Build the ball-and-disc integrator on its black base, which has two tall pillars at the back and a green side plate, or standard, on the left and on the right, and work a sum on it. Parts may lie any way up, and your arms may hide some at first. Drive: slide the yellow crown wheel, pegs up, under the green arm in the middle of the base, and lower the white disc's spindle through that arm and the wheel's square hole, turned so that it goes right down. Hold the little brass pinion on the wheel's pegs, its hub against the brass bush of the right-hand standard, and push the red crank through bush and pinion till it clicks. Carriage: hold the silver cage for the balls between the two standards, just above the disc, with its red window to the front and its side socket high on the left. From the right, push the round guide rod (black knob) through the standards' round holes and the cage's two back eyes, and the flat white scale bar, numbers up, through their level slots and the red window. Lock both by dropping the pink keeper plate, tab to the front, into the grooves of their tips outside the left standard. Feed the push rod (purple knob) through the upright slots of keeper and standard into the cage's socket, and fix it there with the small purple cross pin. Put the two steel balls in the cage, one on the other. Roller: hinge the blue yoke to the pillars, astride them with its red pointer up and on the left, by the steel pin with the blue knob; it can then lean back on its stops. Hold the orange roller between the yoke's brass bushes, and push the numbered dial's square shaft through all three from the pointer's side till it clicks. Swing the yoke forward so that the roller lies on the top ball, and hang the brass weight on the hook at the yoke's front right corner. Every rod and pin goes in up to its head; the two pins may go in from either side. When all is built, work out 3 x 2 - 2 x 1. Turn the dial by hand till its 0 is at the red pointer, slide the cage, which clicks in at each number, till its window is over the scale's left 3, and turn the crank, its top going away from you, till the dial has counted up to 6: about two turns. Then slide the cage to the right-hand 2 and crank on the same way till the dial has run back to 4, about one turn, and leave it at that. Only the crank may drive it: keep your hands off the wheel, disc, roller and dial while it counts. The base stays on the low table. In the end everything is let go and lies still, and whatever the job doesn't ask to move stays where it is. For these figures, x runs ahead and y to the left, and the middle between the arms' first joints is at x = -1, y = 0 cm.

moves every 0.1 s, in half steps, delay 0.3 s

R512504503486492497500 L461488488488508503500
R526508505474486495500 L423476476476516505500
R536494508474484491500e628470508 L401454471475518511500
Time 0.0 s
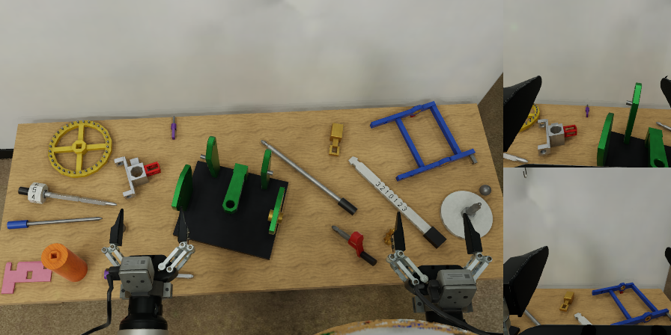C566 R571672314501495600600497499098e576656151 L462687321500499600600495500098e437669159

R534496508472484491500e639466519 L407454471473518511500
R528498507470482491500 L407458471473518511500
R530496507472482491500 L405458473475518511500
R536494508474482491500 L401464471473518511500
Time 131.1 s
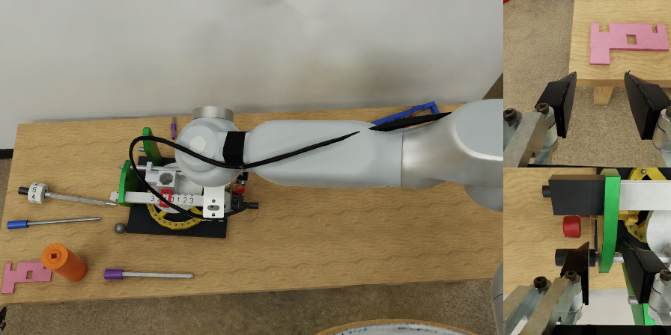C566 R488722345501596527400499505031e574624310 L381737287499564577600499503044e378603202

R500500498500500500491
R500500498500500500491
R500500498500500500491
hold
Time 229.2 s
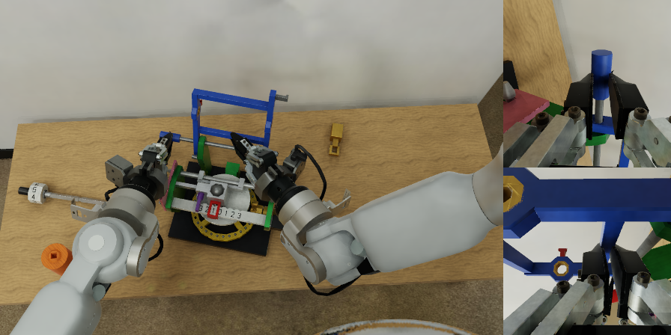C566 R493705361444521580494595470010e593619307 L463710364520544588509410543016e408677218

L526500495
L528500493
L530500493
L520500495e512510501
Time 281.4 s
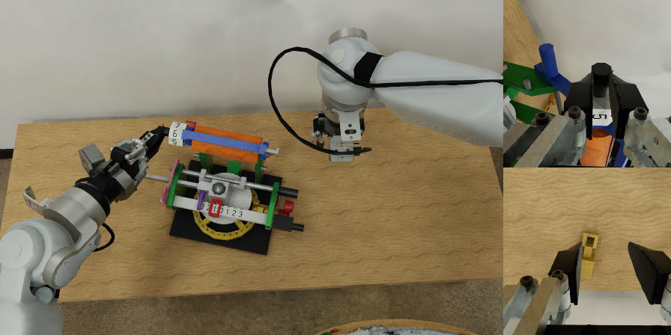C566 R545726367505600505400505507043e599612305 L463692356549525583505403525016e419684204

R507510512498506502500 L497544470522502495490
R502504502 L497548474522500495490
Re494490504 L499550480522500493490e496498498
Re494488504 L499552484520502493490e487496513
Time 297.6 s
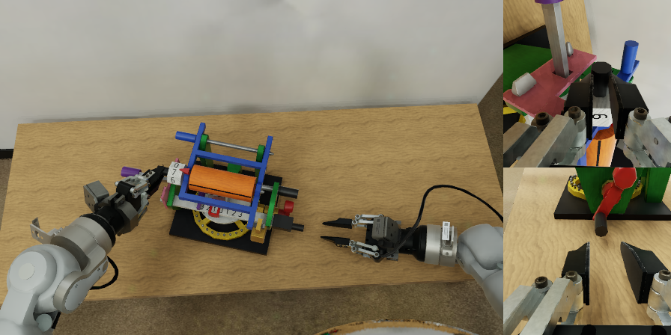C566 R539740326406527521521499598030e628672235 L460710347544542579509410542016e408675199

L498504498537500488490
L498502498537500490490
L500502500532500492490
L498504500528500491490
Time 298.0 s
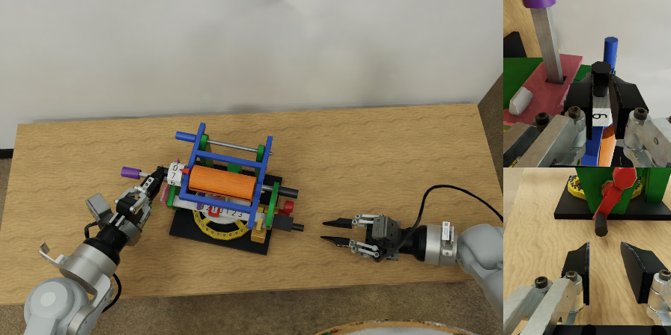C566 R539740326406527521521499598030e628672235 L460709346546510588502401510016e416679193

L498504502520500493490
L498502502512500497490
hold
hold
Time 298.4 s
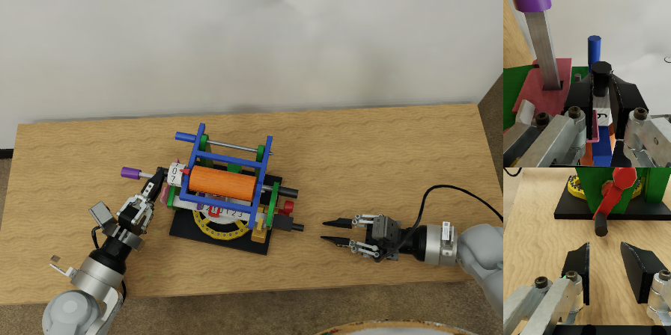C566 R539740326406527521521499598030e628672235 L460709346546489588497401489016e421683194

hold
hold
L500500500500500500514
L502500500500500500514
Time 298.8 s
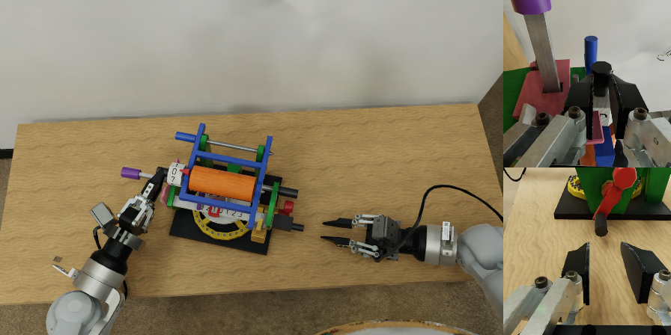C566 R539740326406527521521499598030e628672235 L460709346546487588497401487016e422684196

L489504473500500500511
L474506449
L464508452486494505500
L464500468475488511500
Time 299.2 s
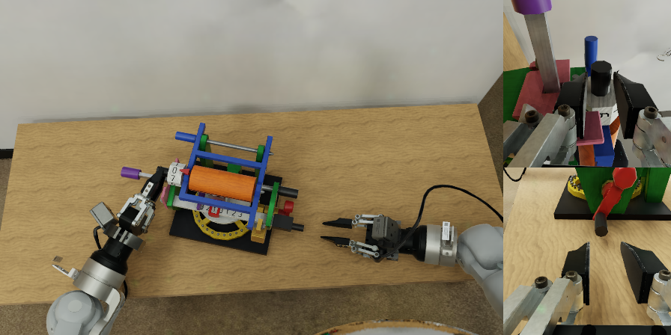C566 R539740326406527521521499598030e628672235 L460709345546486587496401486028e421682193

L475480485471486513509
L480478497469484513509
L484470503469484513506
L484472505469486515500
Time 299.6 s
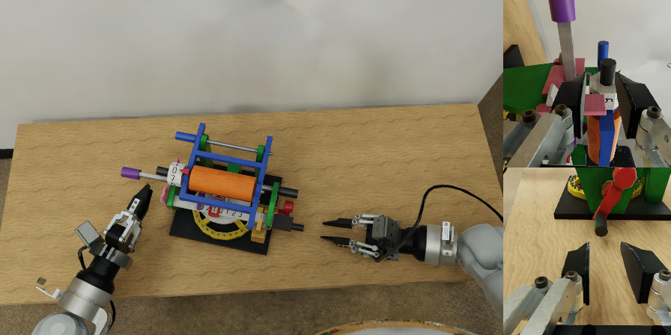C566 R539740326406527521521499598030e628672235 L453712338541501591502400500029e418678185

L484470507469486515500
L486472509469484513500
L487470511469486513500
L487470511471486513500
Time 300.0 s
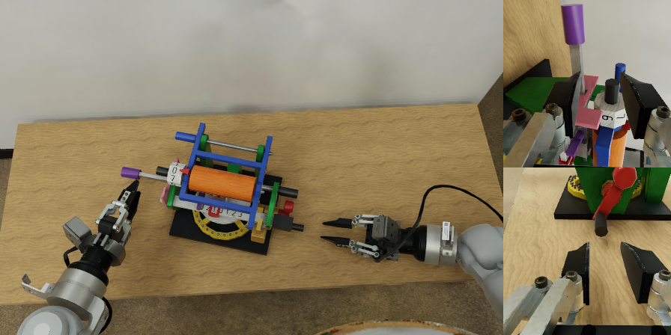C566 R539740326406527521521499598030e628672235 L448711338527528592510404527036e416674182

L485472511471486515500
L489476511471488513500
L489474513477490511500
L492480510482490509500
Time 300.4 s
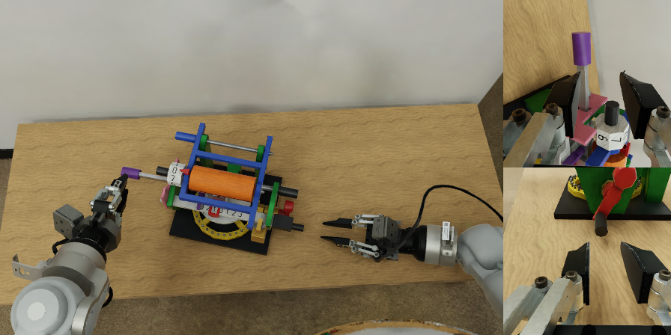C566 R539740326406527521521499598030e628672235 L443708340512553584513415552036e412675190

L496488506488494505500e500510548
L500490506494498504500
hold
hold
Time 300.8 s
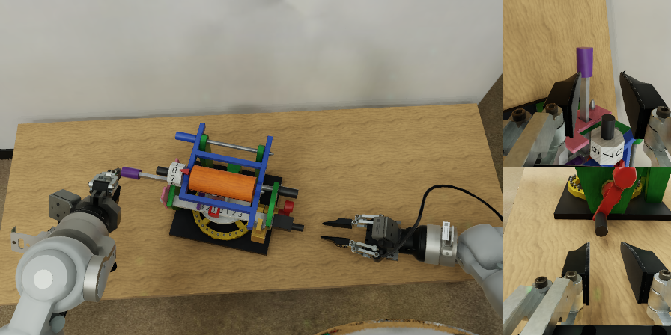C566 R539740326406527521521499598030e628672235 L440705342501568574514427567036e409677204

hold
hold
L502530506496508492500
L503552512495514486500
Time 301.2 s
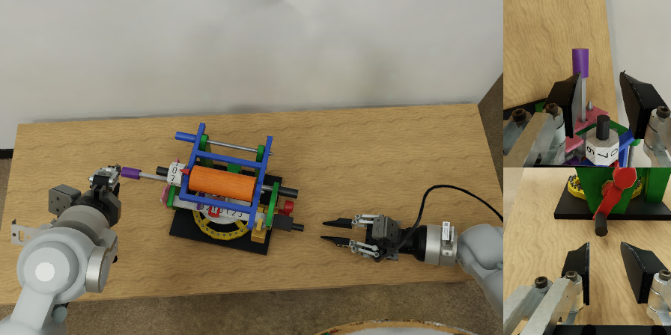C566 R539740326406527521521499598030e628672235 L441704342500568573514428568036e409678207

L490548509494508490500
L492536510496506494500
L497532514498506494500
L495528512498504496500
L497520512
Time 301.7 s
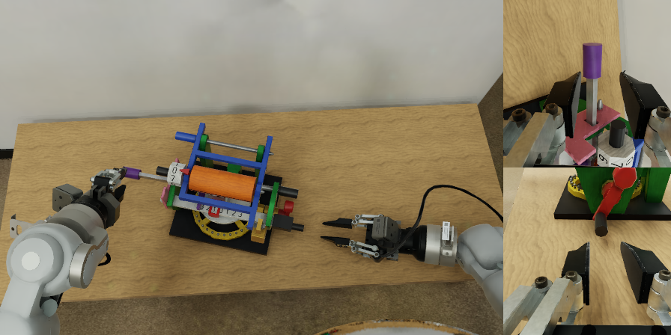C566 R539740326406527521521499598030e628672235 L442712344511570571514428568036e410678207

L501516512
L503514512
L504508506
L502506506
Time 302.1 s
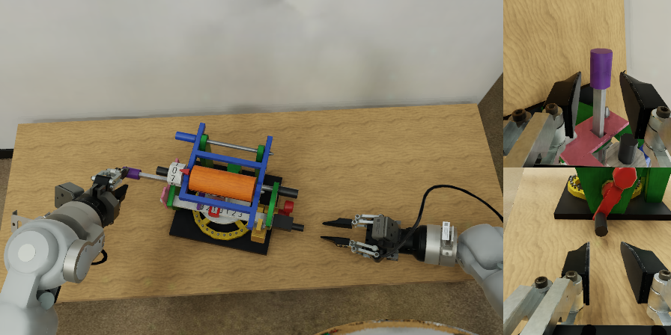C566 R539740326406527521521499598030e628672235 L442717346515570570514429569036e410679208

L502508510
L503510512
L504510510
L502506506500500498464
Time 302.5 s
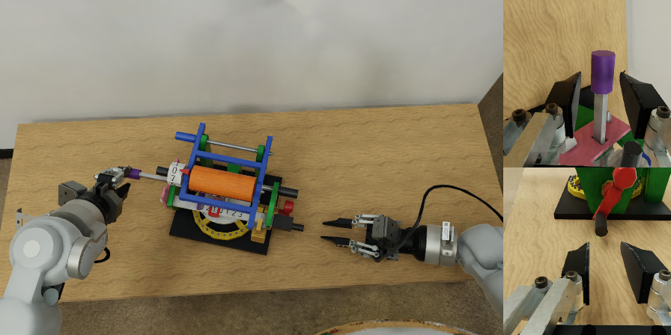C566 R539740326406527521521499598030e628672235 L442719348515570570514429569036e411679209

L500502502500500498464
L500500500500500500476
L500500500500500500482
L500500500500502500482
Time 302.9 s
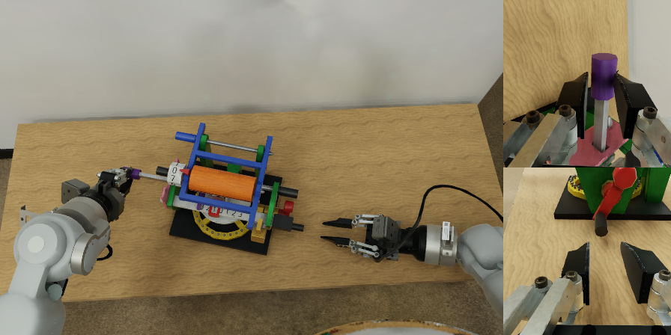C566 R539740326406527521521499598030e628672235 L442720349515570570514429569020e411680210

L500498500500500500482
hold
hold
hold
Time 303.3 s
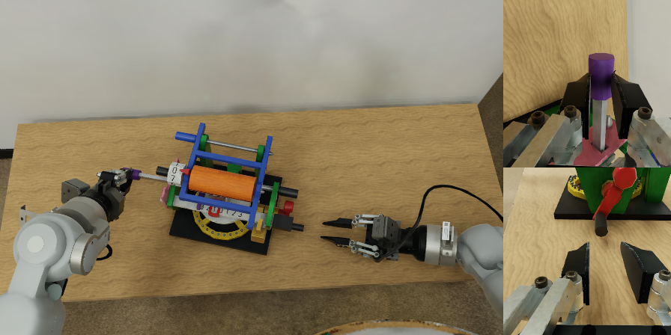C566 R539740326406527521521499598030e628672235 L442720349515570570514428568020e411680210

hold
L494502500
L490502500
L484502501
L480502503
L476502503
L476502503
L472502505
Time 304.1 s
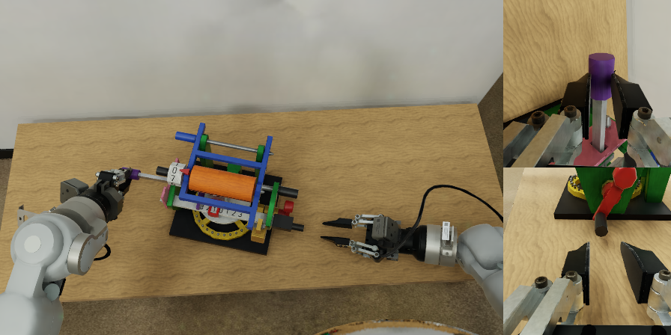C566 R539740326406527521521499598030e628672235 L441720350516570570514428568020e411680210

L468502506
L472504505
L476504503
L478502503
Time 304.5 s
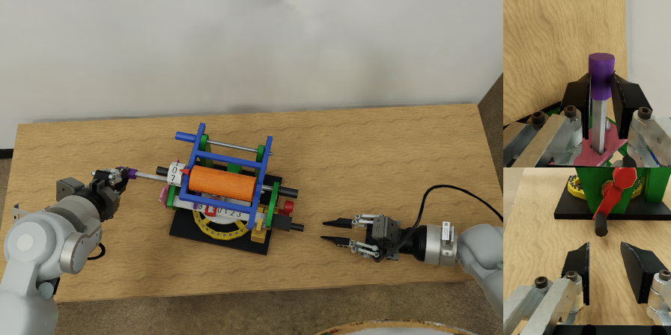C566 R539740326406527521521499598030e628672235 L439720350517570570514428568020e410679210

L478502503
L480502503
L482502501
L486502501
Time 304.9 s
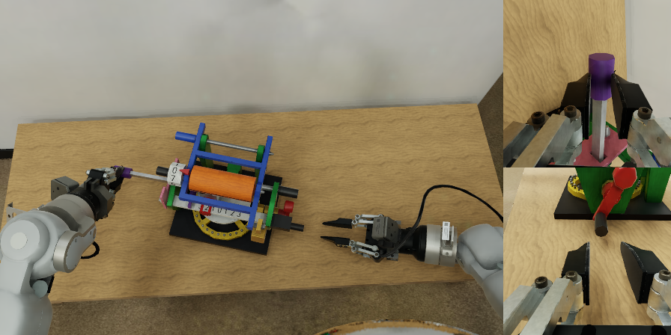C566 R539740326406527521521499598030e628672235 L438720351517570570514428568020e410679210

L488502501
L488502501
L490502500
L494502500
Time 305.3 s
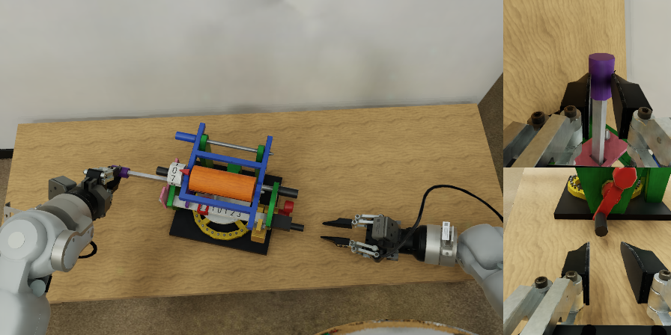C566 R539740326406527521521499598030e628672235 L437720351516570570514428568020e409678210

hold
hold
hold
L500502500498500500518
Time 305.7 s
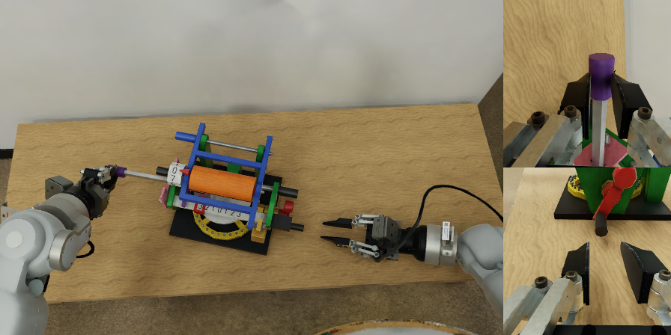C566 R539740326406527521521499598030e628672235 L435720351515570570514428568020e409678210

L500502498498500500518
L497478480500500500515
L496454462
L496422468
L499404480
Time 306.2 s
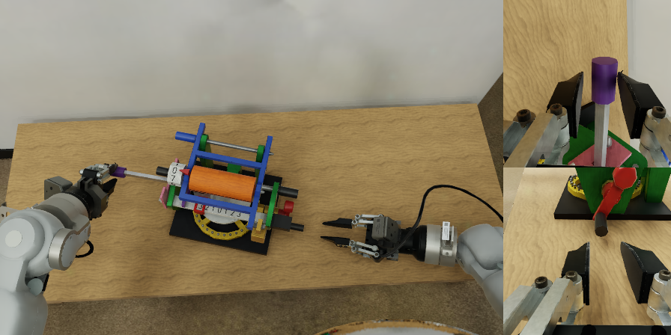C566 R539740326406527521521499598030e628672235 L434721350515571569513429569034e409678210

L500408492
L502424496
L502450496
L502464500
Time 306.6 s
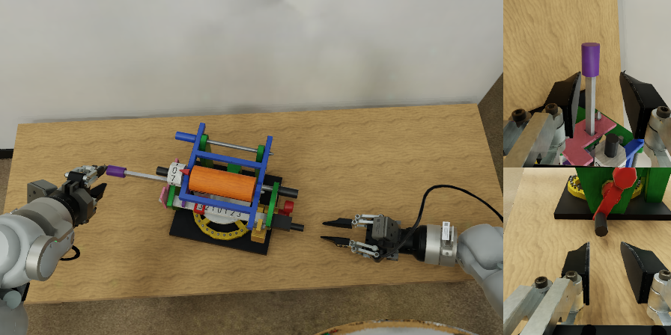C566 R539740326406527521521499598030e628672235 L433705344515571569513430570036e405674207

L502482500
L504488502
L504494500
L504494500
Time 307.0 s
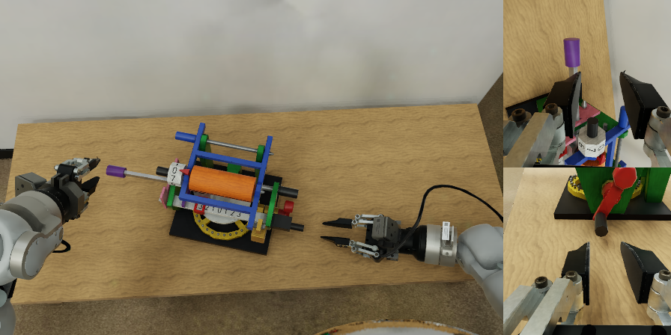C566 R539740326406527521521499598030e628672235 L433699343515571569513429569036e403673208

L504494500
L504494500
L502496500
hold
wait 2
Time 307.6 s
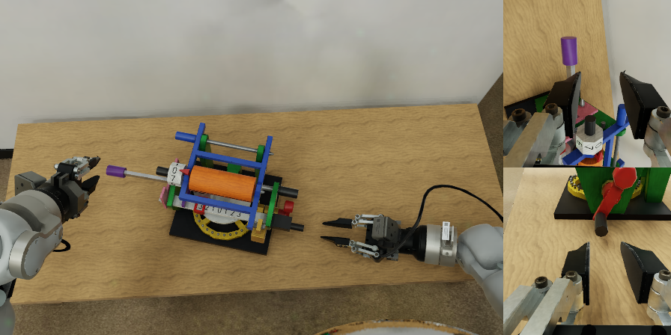C566 R539740326406527521521499598030e627672235 L433698343515570569514429569036e403672208

R482504503
R466506504
R460504504
R468504504
R476504505
R482504503
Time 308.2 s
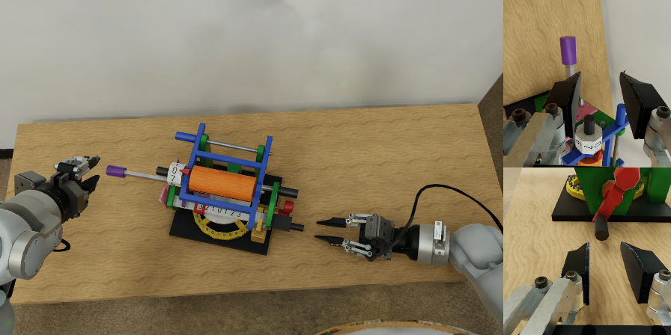C566 R534741326406527521521499598030e626673236 L433698343515570569514429569036e403672208

R490504502
R490504502
R488506503
R486506503
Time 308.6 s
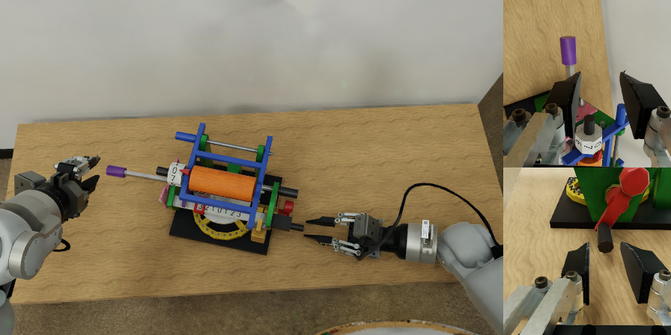C566 R530742327406527520521499598030e624675237 L433698343515570569514429569036e403672208

R486506503
R492506502
R496504500498502502470
R500502500498502500470
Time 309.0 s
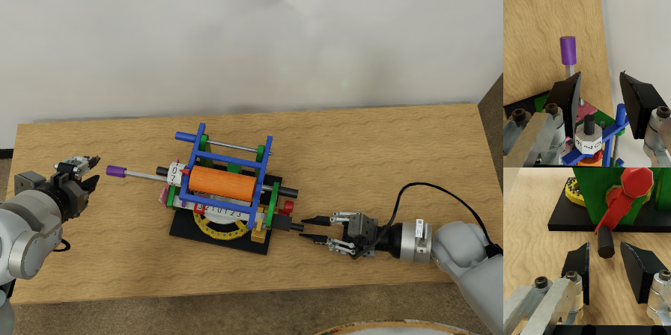C566 R527742328406527521521499598030e623676238 L433698343515570569514429569036e403672208

R500502500500500500481
R500502498500500500487
R500502498500500500487
R500502500500500500487
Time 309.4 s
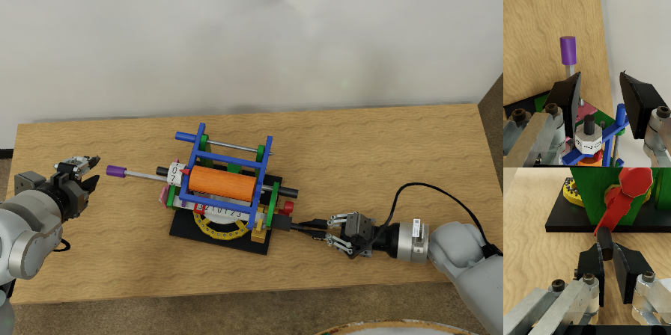C566 R527743328406527521522499598014e622676238 L433698343515570569514429569036e403672208

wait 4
R498494490
R497486482
R495478478
R497474482
R497470488
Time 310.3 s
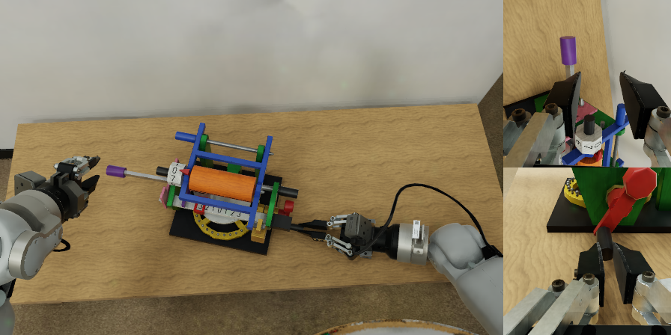C566 R526742327406527521522499598014e623676237 L433698343515570569514429569036e403672208

R498468494
R498468500
R500468506
R501468514
